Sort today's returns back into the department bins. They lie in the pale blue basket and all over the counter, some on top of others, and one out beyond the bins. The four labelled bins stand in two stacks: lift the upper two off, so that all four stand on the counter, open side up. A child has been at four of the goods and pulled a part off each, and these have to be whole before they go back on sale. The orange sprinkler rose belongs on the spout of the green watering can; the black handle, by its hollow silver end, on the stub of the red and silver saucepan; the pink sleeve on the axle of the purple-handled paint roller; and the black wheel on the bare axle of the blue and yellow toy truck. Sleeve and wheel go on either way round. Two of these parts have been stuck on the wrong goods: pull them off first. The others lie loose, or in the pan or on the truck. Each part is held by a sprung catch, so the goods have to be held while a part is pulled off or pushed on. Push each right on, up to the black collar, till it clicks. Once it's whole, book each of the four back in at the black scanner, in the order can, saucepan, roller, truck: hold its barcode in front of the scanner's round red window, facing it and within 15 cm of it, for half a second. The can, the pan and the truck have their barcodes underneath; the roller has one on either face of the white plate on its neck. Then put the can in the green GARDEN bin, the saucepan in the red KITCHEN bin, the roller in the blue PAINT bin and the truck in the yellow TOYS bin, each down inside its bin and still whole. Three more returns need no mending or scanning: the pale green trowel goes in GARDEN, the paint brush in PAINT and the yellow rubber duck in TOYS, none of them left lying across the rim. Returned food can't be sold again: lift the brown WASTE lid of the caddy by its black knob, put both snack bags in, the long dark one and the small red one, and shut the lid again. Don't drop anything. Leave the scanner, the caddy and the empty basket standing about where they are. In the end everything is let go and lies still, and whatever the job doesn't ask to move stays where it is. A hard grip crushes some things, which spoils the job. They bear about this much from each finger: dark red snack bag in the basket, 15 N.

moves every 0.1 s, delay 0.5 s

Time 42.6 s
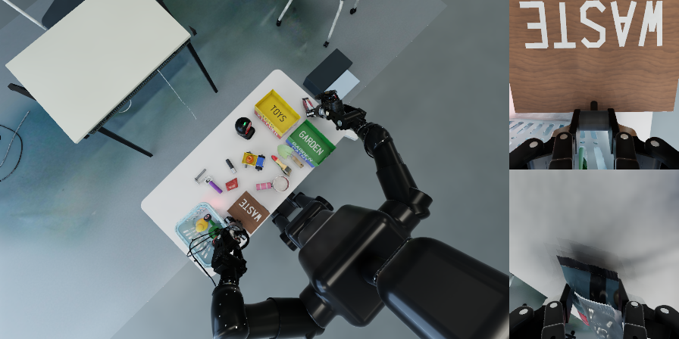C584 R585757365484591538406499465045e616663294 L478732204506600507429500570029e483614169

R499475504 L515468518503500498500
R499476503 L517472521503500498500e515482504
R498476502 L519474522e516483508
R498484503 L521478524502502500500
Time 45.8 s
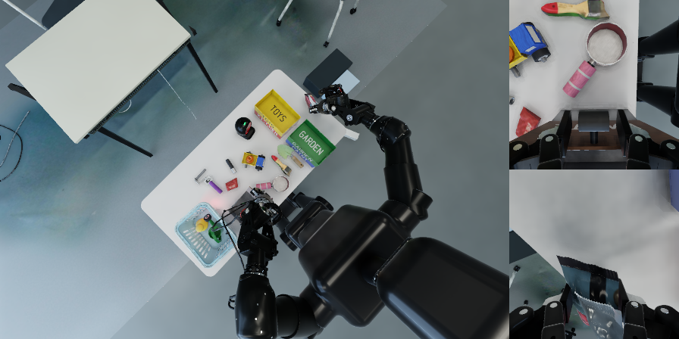C584 R585745366484591538406499465045e623652297 L513704240518596520428500570047e498600181

L498489501
L498490501
L498491501
L498491501
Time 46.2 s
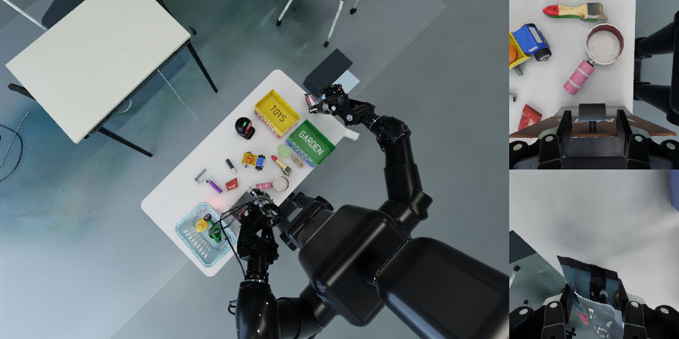C584 R585745366484591538406499465045e623652297 L512699239519596519428500570047e499598179

L498491501e507494499
L498494501e506495500
L499497502
hold
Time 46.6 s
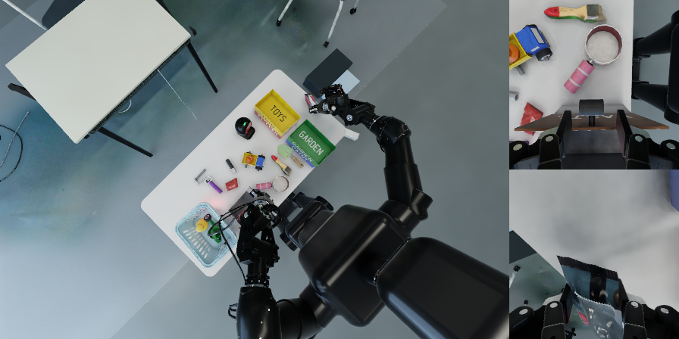C584 R585745366484591538406499465045e623652297 L512696239519596519428500570047e500596177

hold
hold
hold
hold
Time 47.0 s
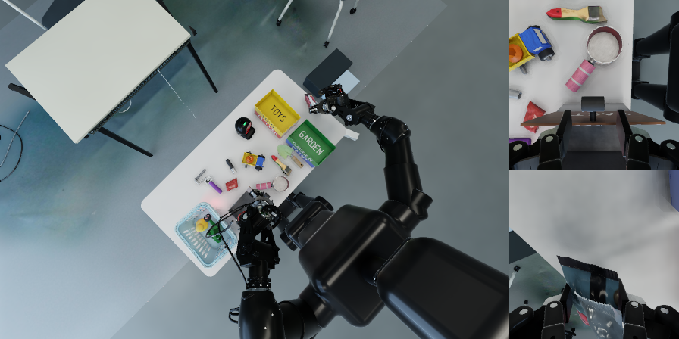C584 R585745366484591538406499465045e623652297 L512693239519596520428500569047e501595176

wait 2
R493489497500496499500 L490488504505497504523
R485477494501491499500 L481477509511495508523
R478466493502486499500 L478472511514495509515
R478464492503485499500 L480474511513495508500
R476467490503485499500 L482479511511496507500
R478471488503485498500 L483484510509497506500
R482478489503487499500 L487488508507498505500
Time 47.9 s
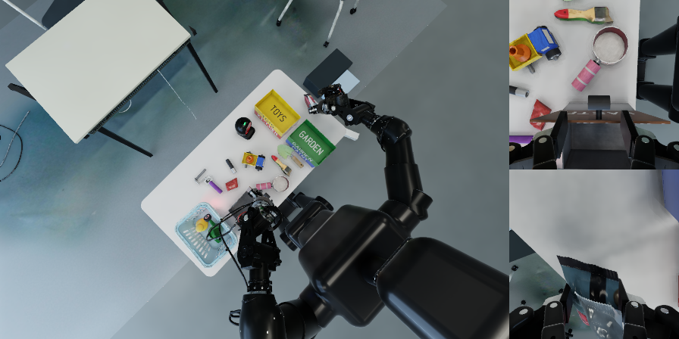C584 R583742364484591537408499461045e624651297 L509690241514596525427493568061e502593175

R481480487504487499500 L485490510508497505500
R480481484504485497500 L482490513511497506500
R482485487503488498500 L486493510508498505500
R482486486504488499500 L485496512509498505500e499501499
